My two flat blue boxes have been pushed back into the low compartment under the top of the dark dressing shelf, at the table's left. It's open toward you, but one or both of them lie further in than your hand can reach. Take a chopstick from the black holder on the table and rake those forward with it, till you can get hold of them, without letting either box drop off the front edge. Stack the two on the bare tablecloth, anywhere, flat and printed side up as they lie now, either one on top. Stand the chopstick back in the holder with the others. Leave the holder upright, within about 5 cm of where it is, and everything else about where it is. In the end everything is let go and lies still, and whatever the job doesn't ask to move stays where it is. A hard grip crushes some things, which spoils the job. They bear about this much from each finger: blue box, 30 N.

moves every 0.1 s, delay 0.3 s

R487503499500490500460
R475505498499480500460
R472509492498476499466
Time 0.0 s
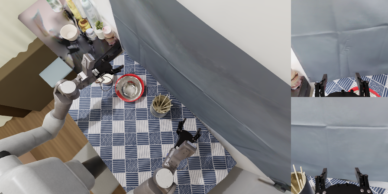C577 R552674257556526579581500442070e471702154 L463673338573524563565502424071e366702249

R469509492499473499485
R468512492498473500495
R469512492497473499500
R473510493498476499500
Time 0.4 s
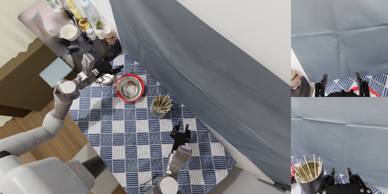C577 R540675257529525592595501470027e477700143 L463673338573524563565502424070e366702249

R477509495498480500500
R488505498499489500500
hold
hold
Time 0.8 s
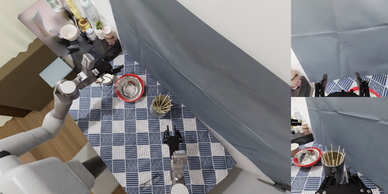C577 R526679254493527596600500508024e485694133 L463673338573524563565502424070e366702249

hold
hold
R497509512499497501500
R495519524499494502500
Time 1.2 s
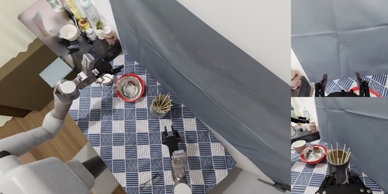C577 R525680254487528595599500513024e488693133 L463673338573524563565502424070e366702249

R494523531499494503500
R493522533499494503500
R493515529499496502500
R494509525
R494505522
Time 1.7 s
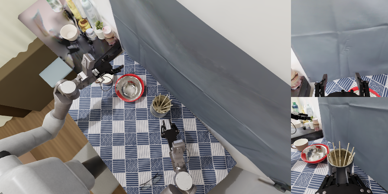C577 R523688263479529594598503521024e490692139 L463673338573524563565502424070e366702249

R494505521
R496502513
R498500505
hold
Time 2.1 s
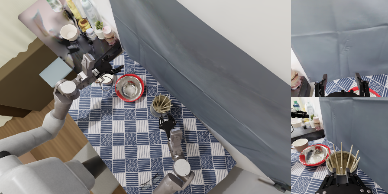C577 R521692273477529593597504523024e491693146 L463673338573524563565502424070e366702249

hold
hold
R500500501500500500476 L500500500500500500463
R500500500500500500476 L500500500500500500463
R500500500500500500489 L500500500500500500475
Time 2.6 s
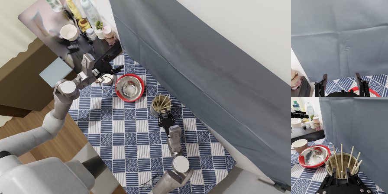C577 R520692275477529593597505523024e491693149 L463673338573524563565502424070e366702249

L500500500500500500494
hold
hold
hold
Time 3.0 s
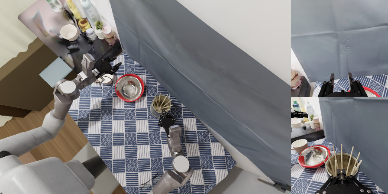C577 R520692275477529593597505523003e491693149 L463673338573524563565502424034e366702249

R500486502
R499472504
R499451503
R501440501
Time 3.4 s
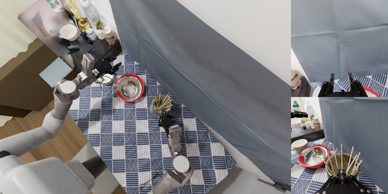C577 R520692275477529593597505523003e492692149 L463673338573524563565502424034e366702249

R503433500
R503432500
R502431500 L501496490501506496500
R502430500 L503492479502512491500
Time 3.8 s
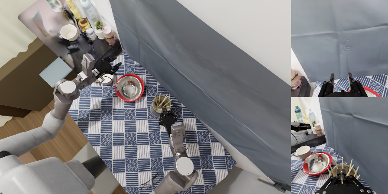C577 R519674276476530592597506523003e497689154 L463673338573524563565502424034e366702249

R501439501501501504498 L500493476502514490500
R500449502501502509498 L500494475502515491500e471499493
R499474504500503517498 L499493476503514491500e474498494
R498494505499503523498 L499493475503514490500
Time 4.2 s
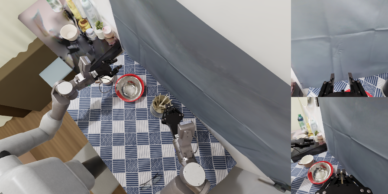C577 R520648276476530593597507523003e504681162 L464670331583516554555498416034e361702247

R498507506499503526498 L500494475502515490500
R500512506498504526498 L500495476502515490500
R501516505496505527498 L501494476502514490500
R499517505496504527498e493510493 L501495476502514491500
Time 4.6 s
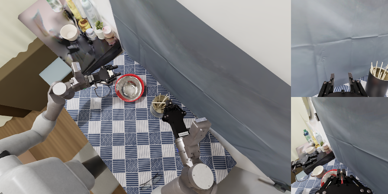C577 R519638278473522594593532519003e504679169 L465666320594500534534494406034e352702244

R498516505496504527498e486513501 L501494476502515490500
R499515506497504526498 L501493476502515490500
R498511506498503526498 L502493476502515490500
R497511506498503527498 L503491475503515489500
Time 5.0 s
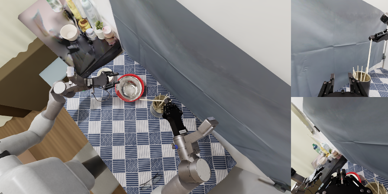C577 R518643281471514595574566513003e501682167 L466662308598484511510494401034e349702244

R498510505499504527498e492510489 L503493478502514491500
R499512505498504527498e498508481 L503493478502513491500
R499517504496503520498 L503496488501507495500
R497512504497502518498 L502499498
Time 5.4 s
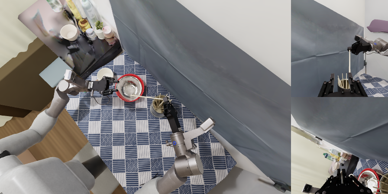C577 R517646283472505596544590508003e493688171 L466658297594469489487498401034e350701245

R497506502499501510498
R499502500
hold
hold
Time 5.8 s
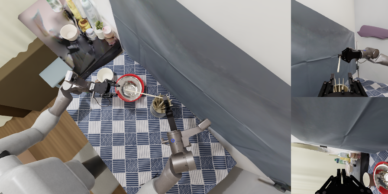C577 R517651285476501597516599504003e491691167 L467657293591463480478500402034e353701247

hold
L513498502500503500500
L527495504500506500500
L531493499500504499500
L529494495
L527495492
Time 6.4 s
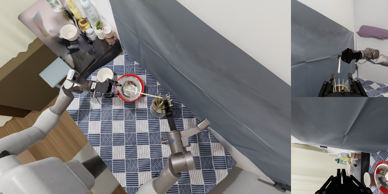C577 R517651285476500597515599504003e490691167 L470656294590464478476500403034e355701249

L525495492
L515496495
L505498498
hold
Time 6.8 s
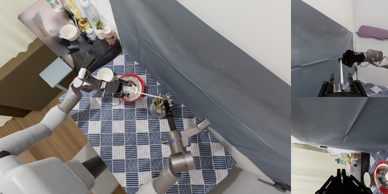C577 R517651285476500597515599504003e490691167 L481654292590463476474500403034e364701253

hold
L501500500500500500466
L500500500500500500466
L500500499500500500479
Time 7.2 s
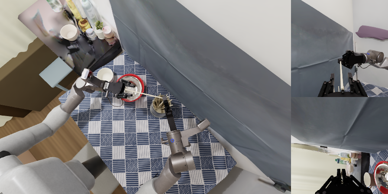C577 R517651285476500597515599504003e490691167 L484654291590463475473500404034e366701253

hold
hold
hold
hold
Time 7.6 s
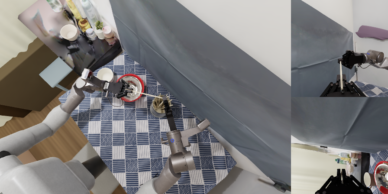C577 R517651285476500597515599504003e490691167 L484654291590463475473500404004e366701253

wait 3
R500501500500500500527
R500501500500500500527 L499500501
R500501500500500500520
hold
L484503504
Re505498495 L470505508
Re505498495 L454511511501496503496
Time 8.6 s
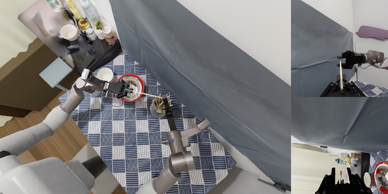C577 R517651285476500597515599504029e490691167 L484654291590463475473500404005e365701253

L443515509501493505496
L437519506500490507496
L437521505500489509496
L436522504500488509496
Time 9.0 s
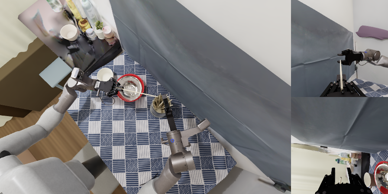C577 R517651285476500597515599504029e491691166 L470656294591464478476500403005e355701250

L435521504500488508496
L435522504499488508496
L435521505499488509496
L435521505500488509496
